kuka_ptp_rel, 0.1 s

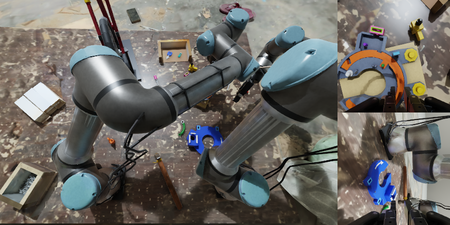R joints 60 -62 89 -51 -83 -86, 382 -339 172, -73 56 -40, -31 25 92, 18. L joints 36 -48 60 -102 -90 76, 555 -240 143, -1 0 -100, 77 -64 -1, 18. Camera 82 12 780, 36 -3 -93, -1 -100 2

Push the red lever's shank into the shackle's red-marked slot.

R: PTP_REL {A1 0.97, A2 -1.51, A3 1.53, A4 -6.21, A5 -2.25, A6 -1.59}
R: GRIP(17.9)
L: PTP_REL {A1 0.01, A2 -0.01, A3 0.06, A4 -0.05, A5 0.00, A6 0.01}
L: GRIP(18.2)
